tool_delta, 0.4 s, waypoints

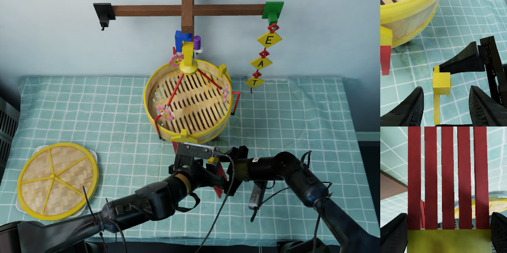R 68 784 220, -68 71 17, -38 -15 -91, 71. L 36 717 216, 49 69 54, 87 -37 -31, 39. Camera 949, -1 91 41, 100 1 0

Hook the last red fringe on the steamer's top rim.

R500500500500500500490 L498497531500501500499
